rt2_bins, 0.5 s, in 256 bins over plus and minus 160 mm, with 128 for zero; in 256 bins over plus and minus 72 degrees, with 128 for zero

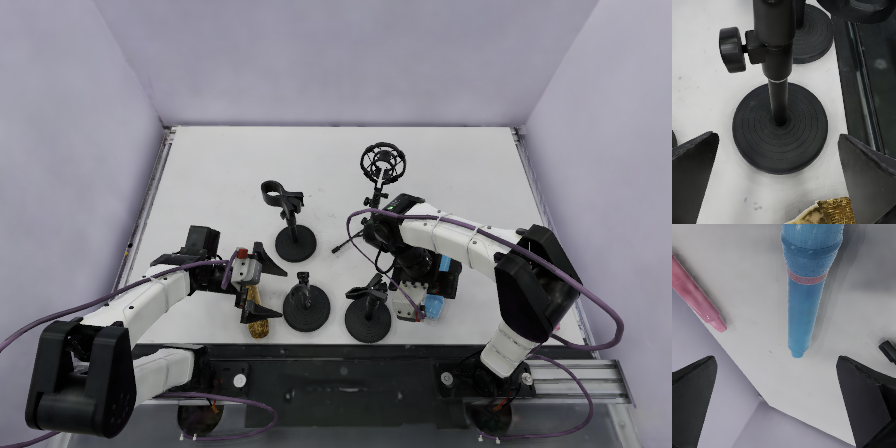R 219 -215 112, -9 -51 -86, 32 80 -51, 91. L 165 137 109, -3 -96 -29, -100 3 1, 91. Camera -112 11 858, 52 0 -86, 0 -100 0

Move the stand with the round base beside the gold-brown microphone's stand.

1 128 128 128 128 128 128 0 128 128 128 128 128 128 0
